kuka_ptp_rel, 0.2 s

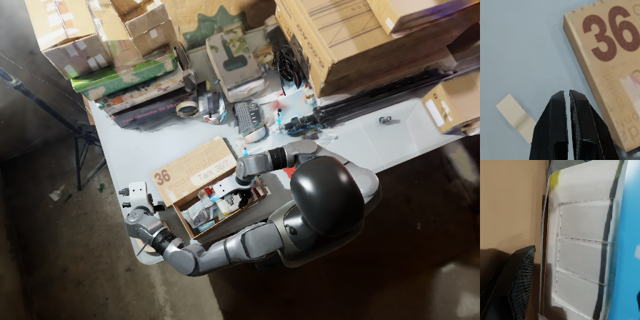R joints -75 7 67 24 40 68 38, 145 140 40, -34 37 -87, 94 12 -32, 55. L joints -13 67 5 35 -26 28 -53, 270 392 54, 58 -16 -80, -27 -96 0, 2. Camera 4 187 1072, 25 -10 -96, -39 -92 0

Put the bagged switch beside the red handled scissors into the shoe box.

R: PTP_REL {A1 -1.52, A2 -0.62, A3 -1.73, A4 -1.90, A5 0.98, A6 2.55, A7 0.15}
R: GRIP(61.0)
L: GRIP(2.2)
